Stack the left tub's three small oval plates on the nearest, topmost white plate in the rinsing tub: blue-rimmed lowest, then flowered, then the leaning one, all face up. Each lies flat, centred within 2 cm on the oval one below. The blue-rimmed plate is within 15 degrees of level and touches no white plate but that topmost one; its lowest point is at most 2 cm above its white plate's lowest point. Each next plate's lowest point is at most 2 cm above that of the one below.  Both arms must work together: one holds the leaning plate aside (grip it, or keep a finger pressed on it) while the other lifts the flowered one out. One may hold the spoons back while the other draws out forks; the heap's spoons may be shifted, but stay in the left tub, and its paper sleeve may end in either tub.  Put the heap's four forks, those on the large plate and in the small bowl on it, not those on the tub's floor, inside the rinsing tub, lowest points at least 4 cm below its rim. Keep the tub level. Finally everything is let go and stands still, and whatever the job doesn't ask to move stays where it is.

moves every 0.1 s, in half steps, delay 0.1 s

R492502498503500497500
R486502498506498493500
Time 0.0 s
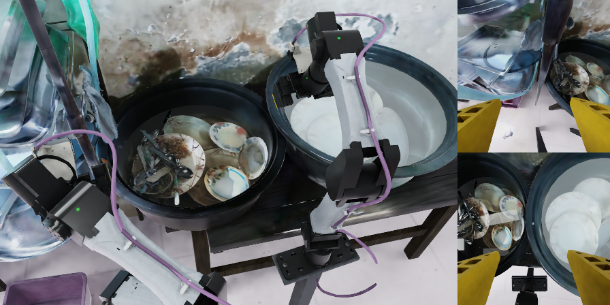C549 R543661434484589542595502531093 L420659370473554579594498533093

R454514480505494483485
R423520463507488475485
R399538440503484459477
R399550431500488448484
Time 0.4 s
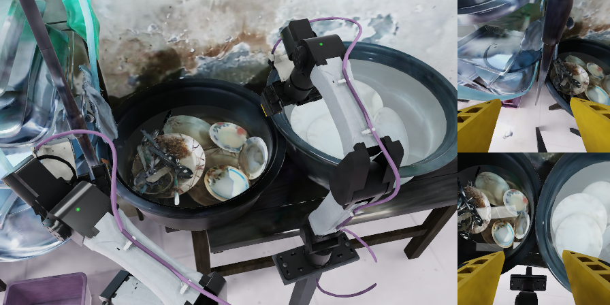C549 R529666429489591539589492544071 L420659370473554579594498533093

R400548436505492445476
R402546444510498445483
R413556450514500446479
R419556456516500451487
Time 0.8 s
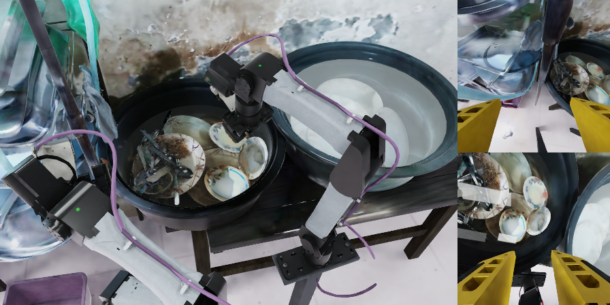C549 R505677417506591540576470558040 L420659370473554579594498533093

R435572467517500461487
R440588476516500467493
R460604486512502474495
R471618492509502477500
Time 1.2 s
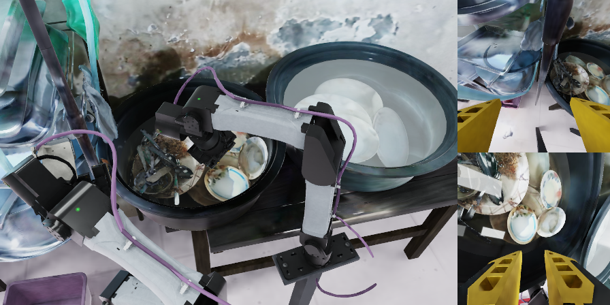C549 R492692410520588544566455560027 L420659370473554579594498533093

R483622495509502484500
R482620497508500488500
R484608497509498490500
R484598499509498492500
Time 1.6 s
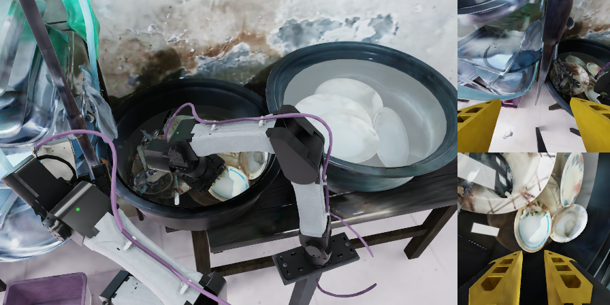C549 R489712408527586543562450560026 L420659370473554579594498533093

R489566501508498494500
R495542503507498496500
R501518502507500496500
R508508502507500492500
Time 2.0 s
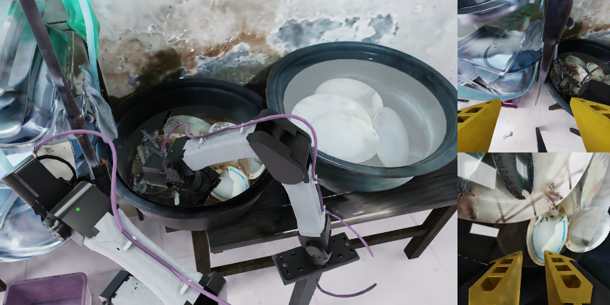C549 R486720408525586544563451560026 L420659370473554579594498533093

R515500500505500489500
R520496497501500488500
R520494497501500488500
R519494499503500488500
R519494499503500488500
R520494497501500488500
R520494497501500488500
R519494499503500488500
R520494497503500488500
R520494497501500488500
R519494499501500488500
R520494497503500488500
R520494497503500488500
R519494499501500488500
R519494499501500488500
R520504497501502490500
R520514497500502494500
R520534502497502495500
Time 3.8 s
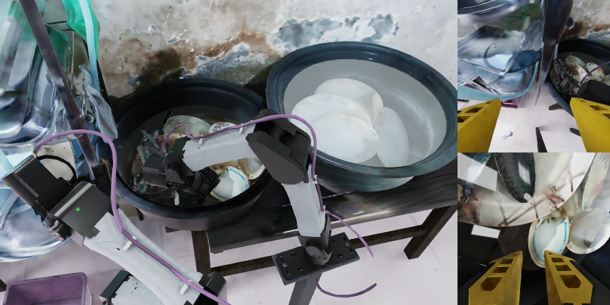C549 R486721409525586545563451560026 L420659370473554579594498533093

R522552504495502494500
R520554510495502494500
R522552517497502495500
R521542514498500493500
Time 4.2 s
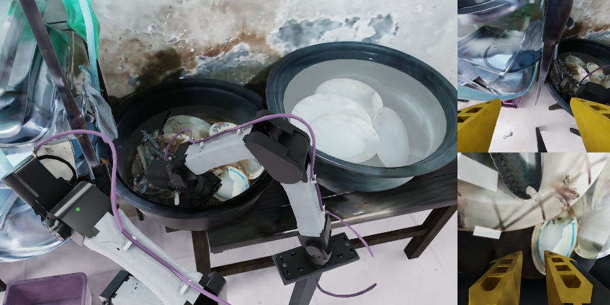C549 R487728410524587544565452559026 L420659370473554579594498533093

R520532510496498491500
R522528502496498491500
R523528500497498489500
R520522497496500491500
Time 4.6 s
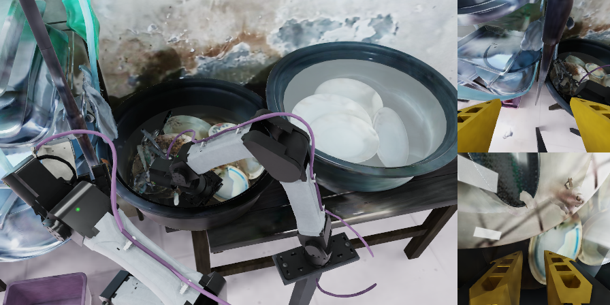C549 R487728412523586545565452559026 L420659370473554579594498533093

R518516497496500493500
R518518497496500493500
R518518497496500493500
R518518497496500493500
R518518497496500493500
R518518497496500493500
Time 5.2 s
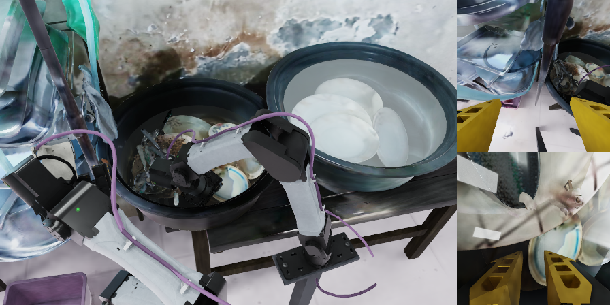C549 R487728412523586545565452559026 L420659370473554579594498533093

R518518497496500493500
R518516497496500493500
R518516495496500493500
R518516495496502493500
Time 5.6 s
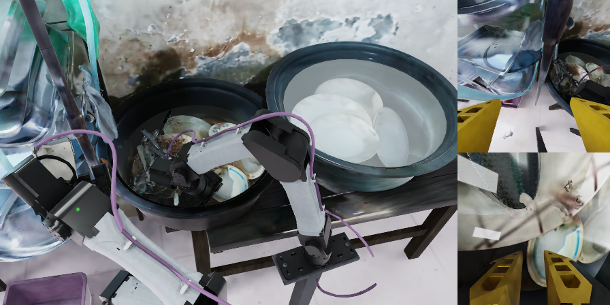C549 R487728412523586545564452560026 L420659370473554579594498533093

R518516495496502493500
R518516495496502493500
R518516495496502493500
R518516495496502493500
R524524497495502490500
R528530498491502487500
R528530498492502485500
R526530495492502485500
R524530490491500487500
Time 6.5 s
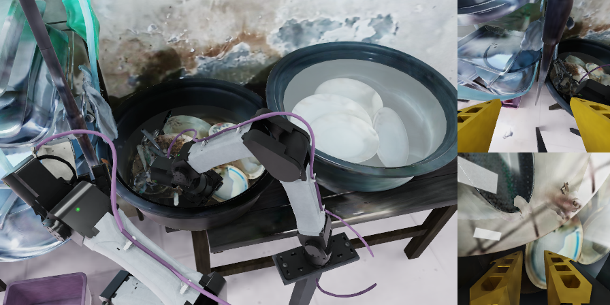C549 R487729413523586545565452559026 L420659370473554579594498533093

R524528490491500487500
R524528490491500487500
R515522492495500490500
R506514495496500493500
R506514495496500493500
R506514495496498493500
R506514495496498493500
R506514495496498493500
R506514495496500493500
R506514495496500493500
R506514495496500493500
R506514495496500493500
R506514495496500493500
R506514495496500493500
R506514495496500493500
R506514495496500493500
R506514495496500493500
R503506497496500493474
R500500500496500493474
R502496501496500493493
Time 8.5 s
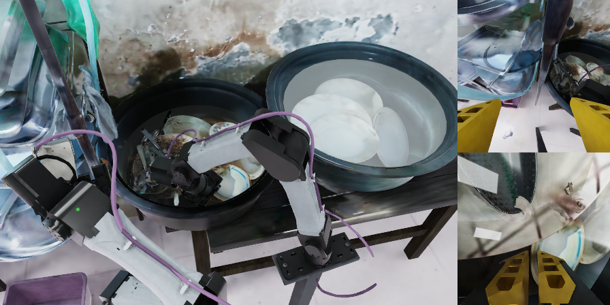C549 R487729413523587544565452559006 L420659370473554579594498533093

R502492501498498493495
R509490498496498491500
R513490498497500489500
R518480497495500488496
R524472497496500486496
R527434500496500486496
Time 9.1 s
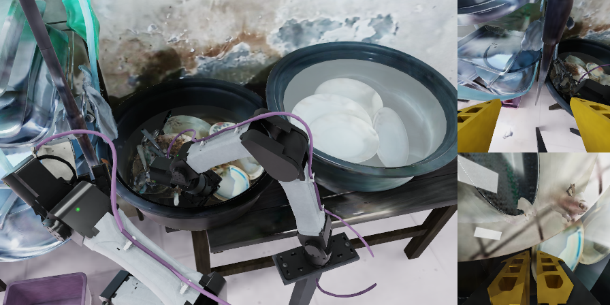C549 R487729413523587544565453559005 L420659370473554579594498533093

R529398502497498489496
R531352501500498494496
R534320497
R540318491501498496496
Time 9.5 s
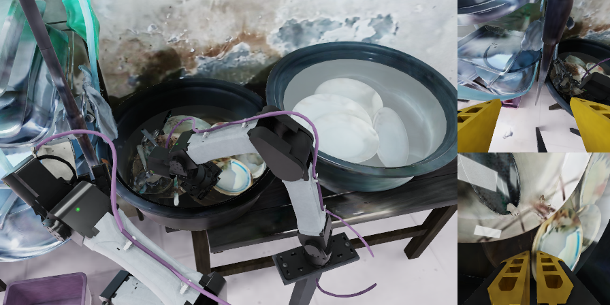C549 R487715414522587543566454559005 L420659370473554579594498533093

R549334487498498491496
R556382485496498484496
R556418485497498482496
R549448487497498482496
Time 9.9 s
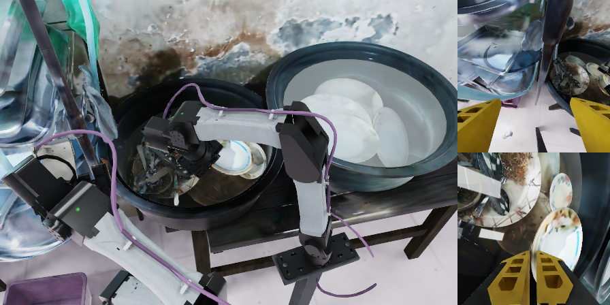C549 R488697414520587544567455559005 L420659370473554579594498533093

R541458489498498487496
R531480494500498492496
R526502495
R524502495
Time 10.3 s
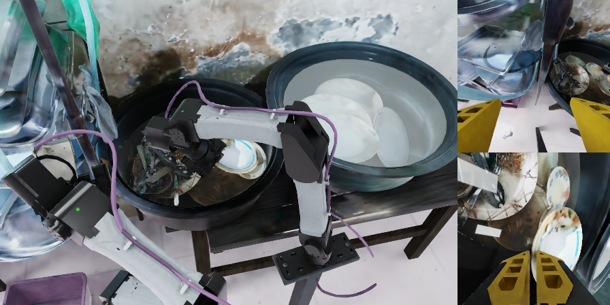C549 R490697413524587543565453560005 L420659370473554579594498533093

R521494498
R513480499
R513478499
R517478499
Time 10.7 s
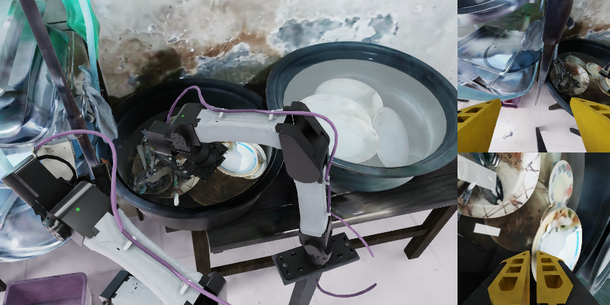C549 R491700412525587542564453560005 L420659370473554579594498533093

R517478499
R517478499
R517476499
R519476499
R517478499
R519478499
R517476499
R517478499
R529458500506502500496 L507502506501504504500
R539438503512504503496 L512502510504508509500
R555400512515514506496 L541510531507526519493
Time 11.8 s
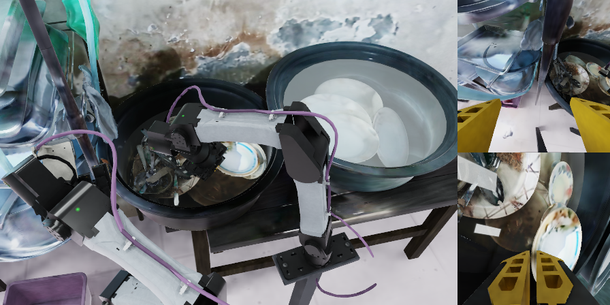C549 R491699413523587543565453560005 L422661371475555580595498531093

R571370521516522509496 L566510546511542528493
R602368544519534507496 L586512562516558538490
R632378561519542506496 L586508571519560543493
R654414580515548498496 L583510580520560545490
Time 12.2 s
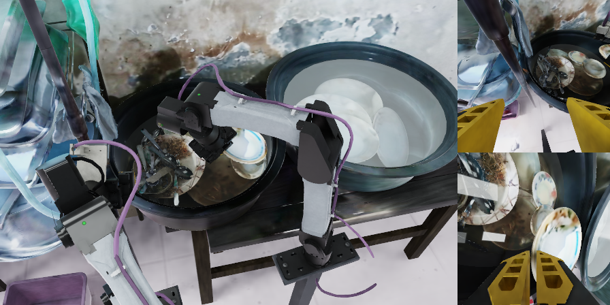C549 R500684419521587545578457546005 L438668378499552585599510495080

R654440593512548495496 L583508588522558546493
R646466592503544490496 L587506588527562545490
R638480590496540491496 L595506590529566544493
R629478587496536493496 L597506590531570542490
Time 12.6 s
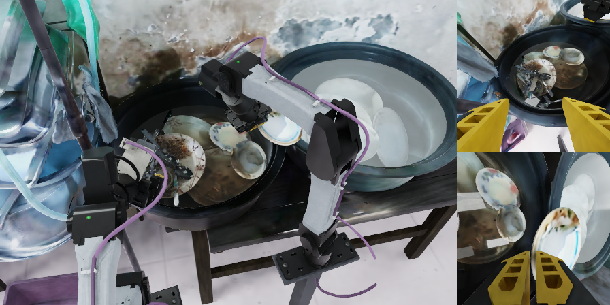C549 R525680436534586537588457519005 L456674389523551583587527459067

R623482587496532493496 L604502588533574543493
R616486573492530491496 L609490590538576542490
R612486559488528492496 L621482587540582541494
R600494552489528495496 L627478585541586537490
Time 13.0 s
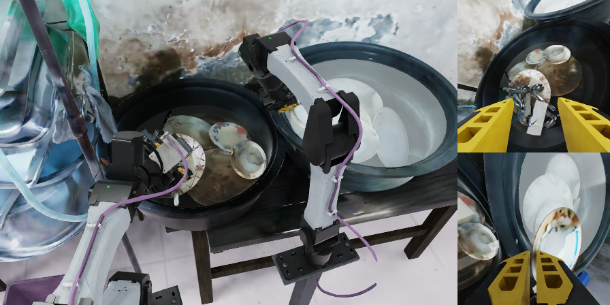C549 R546680450543586525589455499005 L471683402542555572559544432055

R593502546487530494496 L630470583542588535493
R582516532485528496496 L628476575539590532490
R576522526484528497496 L629492564530592534493
R562540516486528498496 L626510561526594532491
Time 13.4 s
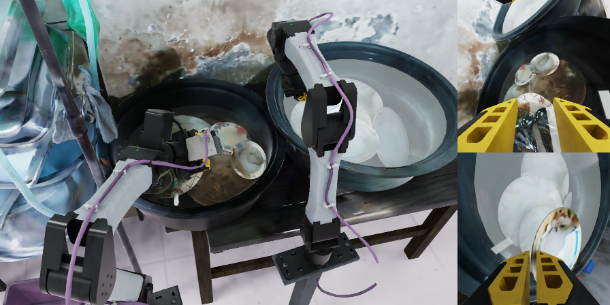C549 R561684460547587514588455485005 L489686415559559555518557420042

R551552513490528499496 L622526554524594534494
R538556505492528500496 L602560538518590532493
R534558504494528500496 L585588523514586531495
R532558499492526500496 L548614506511572526500
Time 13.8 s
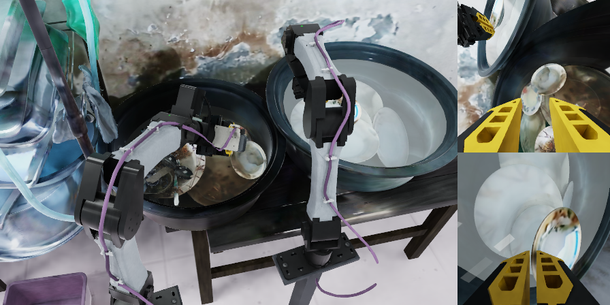C549 R568693463548588504586454476005 L505695427566567534475563427032

R528558496492526500496 L520628497511558520500
R521546493492520500496 L504616487511546512500
R515536490492518498496 L498604485508538507500
R513518485490512499496 L501574488506528502500
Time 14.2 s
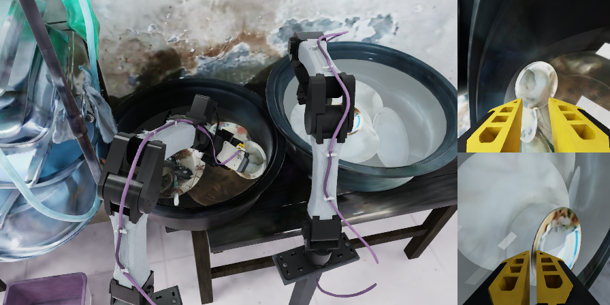C549 R572701463547588497583454468005 L507714425565574521451560437032

R511508478486510498496 L503546497505520497500
R509502477486508498496 L505522497504514495500
R507498477487506496496 L506512495502512494500
R504496485490504497496 L505508491497508495500
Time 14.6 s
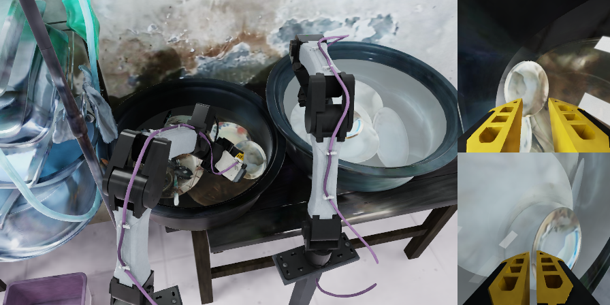C549 R573703463547588494582454467005 L507718426565574520447562442032

R507498490495502496496 L505506489495506496500
R507498490493502496496 L505506489495504496500
R505498489493502496496 L505506489495504496500
R507498490493502496496 L505506489495504496500
R507498490493502496496 L505506489495504496500
R507498490493502496496 L505506489495504496500
R507498490493502496496 L505506491495504496500
R507498490493502496496 L503506490495504496500
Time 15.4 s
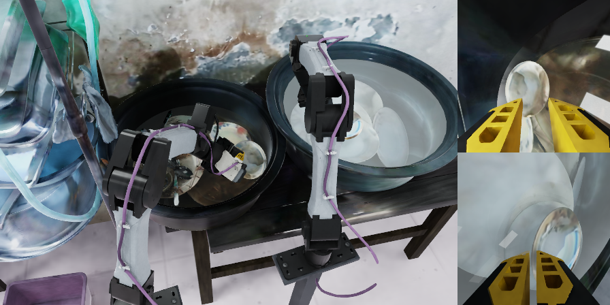C549 R573703463547588494582454466005 L507718426565573519447563443032

R505496489495502496496 L502506492494504498500
R505492489 L502508492
R505490491 L500508494
R505490491 L500508494
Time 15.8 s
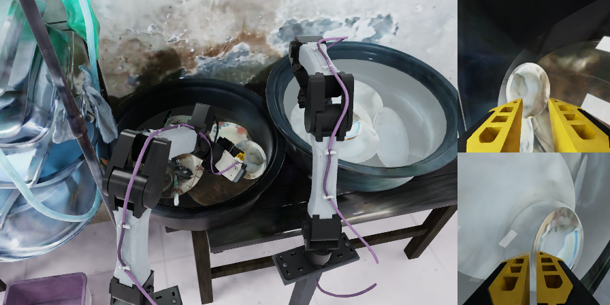C549 R573704463547588493582454467005 L507718425566573519447563443032

R505490491 L500508494
R505490491 L500508494
R509484490498500493496 L503518490495502496500
R515480490501498488496 L504526487493502494500
R509494492503494488496 L501544488493496490500
R500510492503492488496 L499554496496492486500
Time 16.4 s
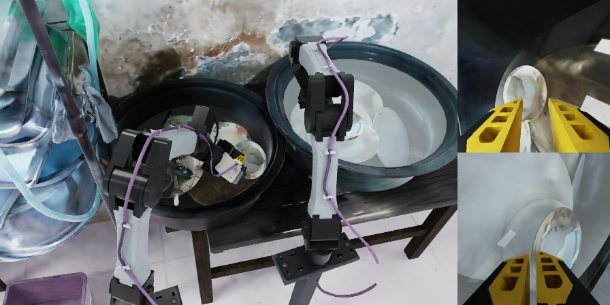C549 R574704462549587491581451467005 L507721423567572515447562442032

R498518493505492491496 L508552507499490489500
R497510503510492495496 L518542518504490493500
R495496511514494496496 L528518531508492494500
R494488513514494496496 L533506537510492495500
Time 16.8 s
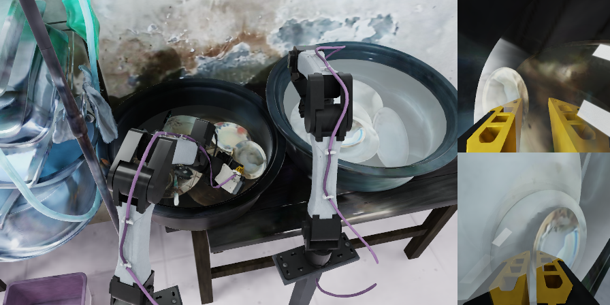C549 R575711459551585488580448470005 L508729423569570516451562439031

R495482511514494496496 L536506533507494496500
R493482508511494497496 L539512530507494498500
R492480506511494497515 L531514523504494501500
R492478506511494497515 L522518519501494502500
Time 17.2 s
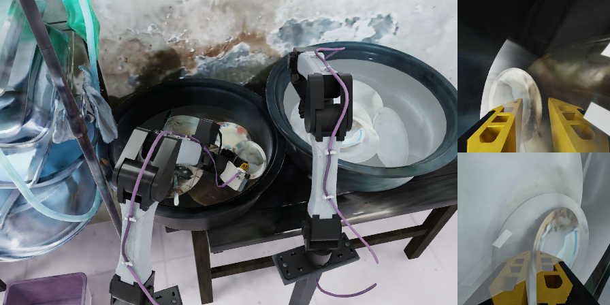C549 R575711460552585489579448469007 L512729426572567519453566442031

R493480504509494498512 L515518515501494504500
R491480504509494498500 L509518513500494506500
R491490504508496502500 L502516507498494506500
R491500502505498506500 L499512504498494506500
